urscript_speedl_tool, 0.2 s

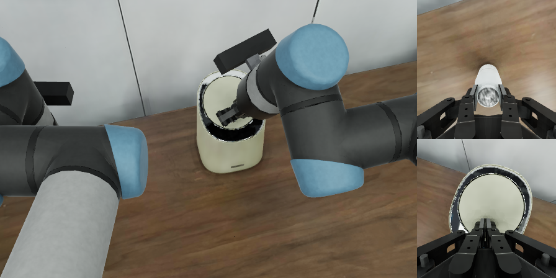R 52 618 429, -24 90 36, 83 0 56, 1. L -248 641 314, 1 100 1, 100 0 -1, 29. Camera 780, 0 86 52, 100 0 0

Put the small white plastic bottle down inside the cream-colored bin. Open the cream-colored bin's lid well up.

speedl(in_tool([0.000, 0.000, -0.003, 0.00, 0.00, 0.00]), a=5) # right
rq_move(255) # right
speedl(in_tool([0.000, 0.001, -0.003, 0.01, 0.01, 0.00]), a=5) # left
rq_move(255) # left
